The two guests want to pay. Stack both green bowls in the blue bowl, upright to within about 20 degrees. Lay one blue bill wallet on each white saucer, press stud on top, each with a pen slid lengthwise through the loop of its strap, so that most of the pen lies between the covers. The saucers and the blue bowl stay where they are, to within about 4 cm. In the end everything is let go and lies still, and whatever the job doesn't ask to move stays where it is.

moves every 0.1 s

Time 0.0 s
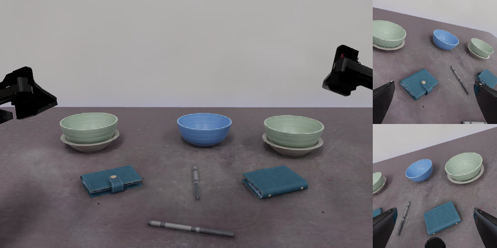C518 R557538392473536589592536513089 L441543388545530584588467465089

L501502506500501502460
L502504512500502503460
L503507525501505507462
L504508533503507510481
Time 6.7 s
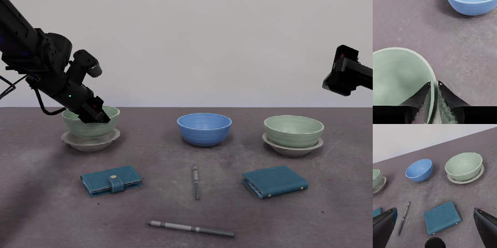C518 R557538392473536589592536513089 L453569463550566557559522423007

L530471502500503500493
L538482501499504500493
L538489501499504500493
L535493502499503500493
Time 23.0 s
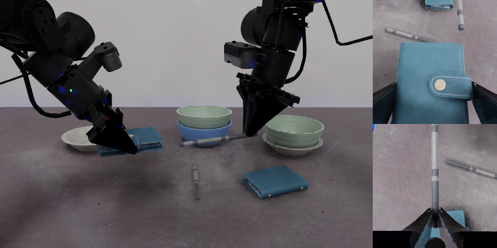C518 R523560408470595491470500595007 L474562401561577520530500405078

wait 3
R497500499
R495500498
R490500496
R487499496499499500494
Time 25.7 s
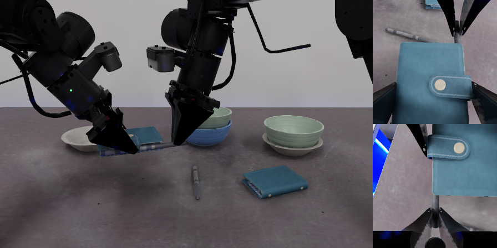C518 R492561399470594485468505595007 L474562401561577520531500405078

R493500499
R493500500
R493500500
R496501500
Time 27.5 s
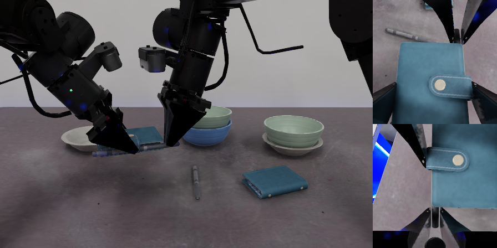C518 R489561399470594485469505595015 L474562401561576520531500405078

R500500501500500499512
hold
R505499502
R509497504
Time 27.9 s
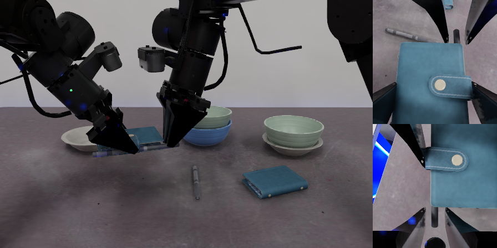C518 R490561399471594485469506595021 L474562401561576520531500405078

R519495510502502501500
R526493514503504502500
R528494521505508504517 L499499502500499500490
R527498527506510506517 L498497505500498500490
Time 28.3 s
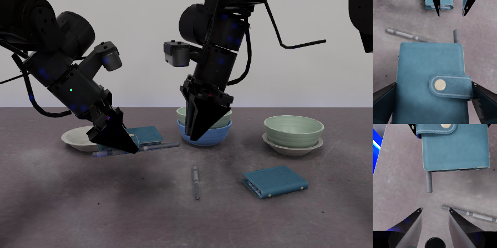C518 R500560405468594490477502597033 L474561401561576520531500405078

R518500521505508506509 L497497506
R516500521505509507500 L492499515500494500490
R518501524506511508500 L486501524499490500490
R517500523506510506500 L487501524500491500490
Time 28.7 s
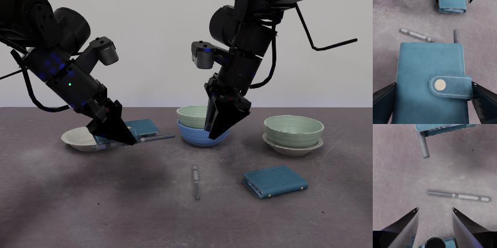C518 R508561412461592500490496599038 L472560407560576525538500408078

R516500523506510506500 L486503527500490500490
R515500521506510506500 L485506531500489500490
R517500524506511507500 L482507537501487500490
R511499518505508505500 L487505524501491500490
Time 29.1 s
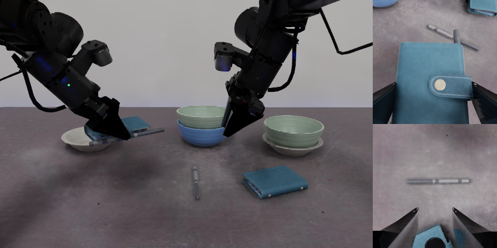C518 R515562420457590511503489599038 L467563418557576532550499413078

R511499517505507505500 L487504524501491500490
R513499519505509506500 L485504530501489500490
R519500524506511507500 L481507537501486500490
R512499518505508505500 L487505525501490500490
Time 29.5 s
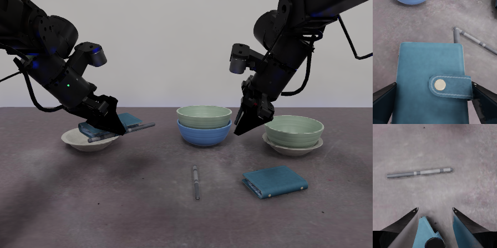C518 R522564426454587520515485598038 L462564429553575540561499421078

R511498517505507505500 L487504525500491500490
R513498519506509505500 L485505530500489500490
R519499525507511506500 L480508537501486500490
R513498518505508504500 L486506524501490501490
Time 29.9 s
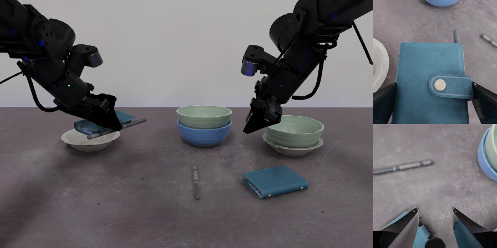C518 R527565433453583530527481594038 L457566439548574546570498429078

R512498518505508505500 L487505524501490501490
R513499520505509506500 L485505530500489500490
R519500525507511506500 L480507537500486500490
R513498518505508504500 L484506524500490501490
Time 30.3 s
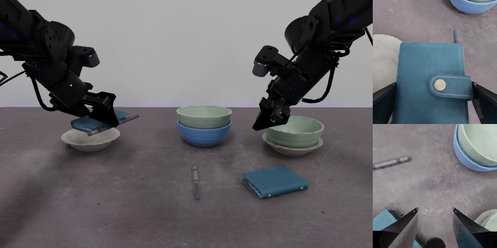C518 R533565439453579540539478590038 L453568450542574552579498439078

R512499517505508505500 L485505524501490501490
R515500520506509506500 L484506530501489500490
R519501524506511506500 L480508535501487500490
R514500519505508504500 L484507524500490500490
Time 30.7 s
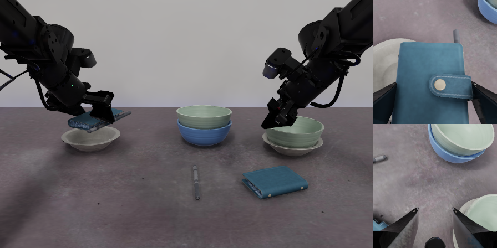C518 R539566445454574549550476583038 L448570460536573557586498449078

R510499516504506503500 L487505520500491501490
R510499515504506503500 L489504520500492501490
R511500515504506504500 L487506520500491501490
R510499513504506503500 L488507517499492500490
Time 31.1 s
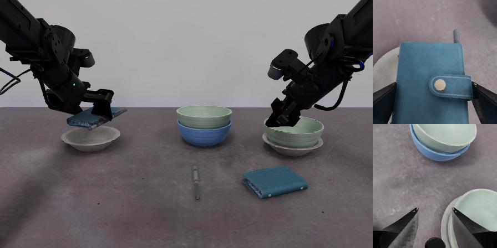C518 R543567450455571554556475579038 L446571467532573560590498456078

R508499510504505503500 L489506514500493501490
R506499509503504502500 L490504511500495501490
R505498508503503502500 L491504510500496501490
R505498508503503501500 L492504509500496501490
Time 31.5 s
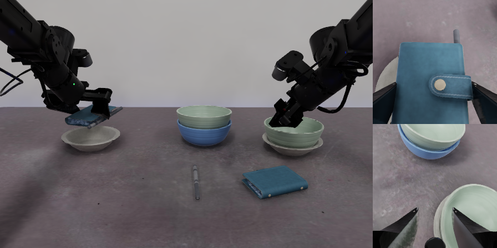C518 R545567452456569558560475576038 L443571471529573562592497460078

R505498508503503501500 L493505508499496501490
R505499507502503501500 L492505508499495501490
R506499507502503501500 L492505507499496501490
R504499505 L493505504499497501490
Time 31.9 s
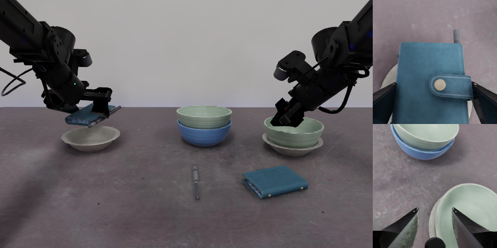C518 R546568453456567560562475574038 L443572473527573563593497463078

R502498504 L495505501
R501498503 L496504500
R501499503 L496504500
R501499503 L495504501
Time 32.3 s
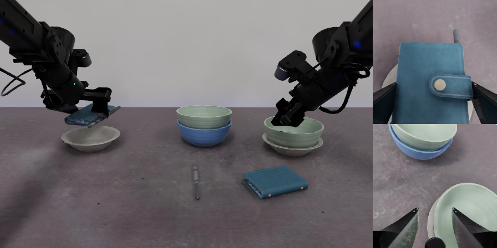C518 R547568453456567560563475574038 L442572474527573563593496464078

R501498503 L495504501
R501498503 L497504500
R501499503 L497503500
R501499503 L497503500
R501498503 L497503500
R501498503 L497503500
R501498502 L497503500
R501498503 L497503500
R501498503 L498503500
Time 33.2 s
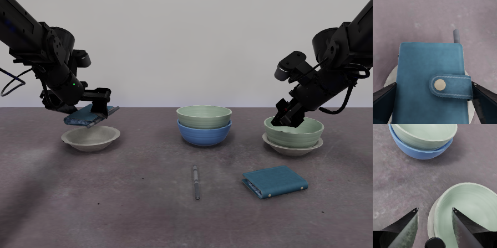C518 R547568453456567560563475574038 L441572474526573563594497465078

R501498503 L499503500
R501498503 L499502500
R501498503
R501498503
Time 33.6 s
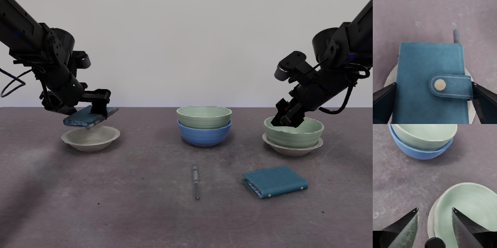C518 R547568454456567560563475574038 L441573474526573563594497465078

R501498503
R501498502
hold
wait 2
R501504501499500500500 L501502500
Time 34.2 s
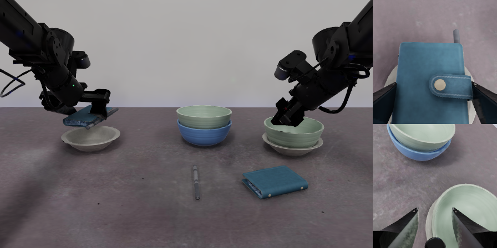C518 R547567454457567561563474573038 L441573474525574563594497465078

R501508501497500500500 L500505500499500500490
R501514502496500500500 L500510501498500500490
R502517504496500500500 L500514501497500500490
R502517503496500500500 L500515502
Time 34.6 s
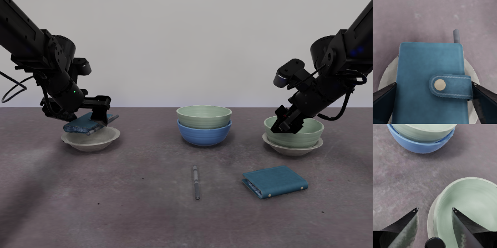C518 R547573455457570558563478574038 L441578473525576560594496465078

R501515502496500500500 L500513502497500500490
R500509501 L500510502
R500507500 L501508501
R500503500 L501505501499500500490
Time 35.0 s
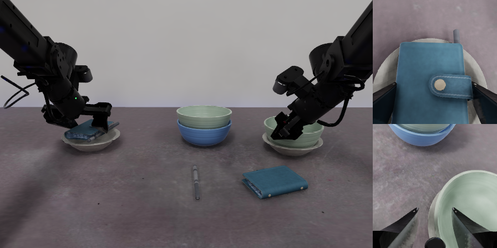C518 R548577455457571556563479575038 L441582474525577558594496466078

L500503501
R500501500499500500463
R500501500499500500463
R500501499499500500477 L501499500500500500514
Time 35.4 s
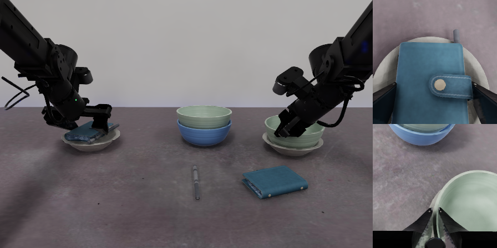C518 R548577455457571556563479575006 L441583474525577558594496466079

R500500499500500500496 L500499500500500500511
R500500499500499500495 L500500500500500500508
R499500499500499500495 L501500500
L501496500
L500492500
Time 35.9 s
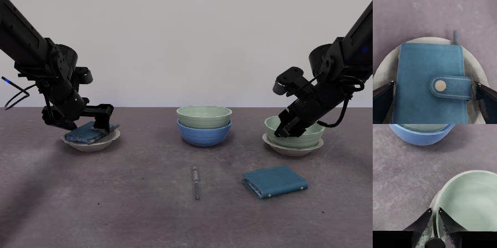C518 R548577455457571556563479575006 L441582474525577558594496466087

R499495499 L500484500
R499490499 L501477500
R497478500 L500473499
R495467501 L500473498
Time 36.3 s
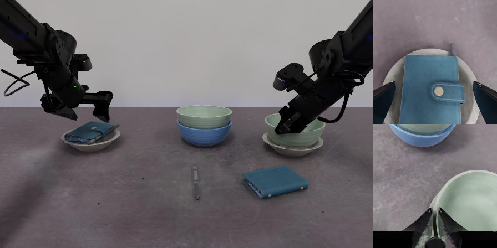C518 R547573455457572555563480575006 L441574475525577559594496466087

R486462503501498500495 L500481497
R479465503500496500495 L500489498
R480475502499497500495 L500495498
R478479502499497500495 L500497498
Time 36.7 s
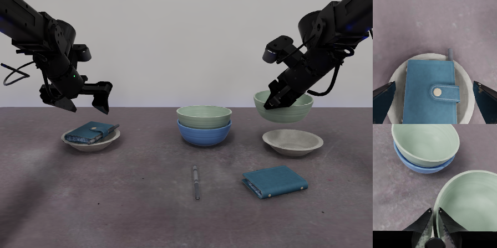C518 R540561457455571554560479577006 L441570474525577559594496466087

R475481504499496500495 L500498498
R469479505500495500495
R467481505500495500495
R466483505499495500495
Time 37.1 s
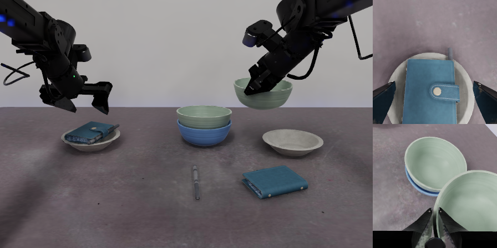C518 R528553460451571551555479581006 L441570474525577558594496466087

R468486505499495500495
R467492505499495499495
R465498505499495499495
R465502505499495499495
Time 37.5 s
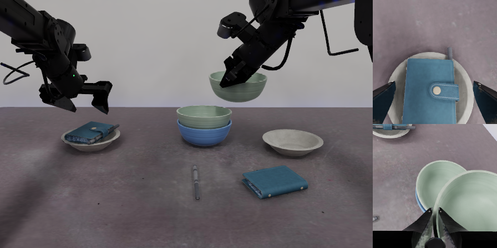C518 R515551462448572547548480585006 L441570474525577558594496466087

R479502503
R484502503500498500495
R483501504501498500495
R482502505501498500495
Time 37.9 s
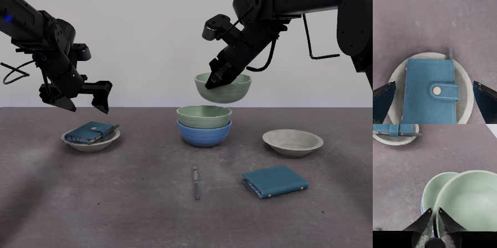C518 R508552463446572545545480587006 L441570474525577558594496466087

R481502503500497500495
R486501503
R491501502
R492501502500499500495
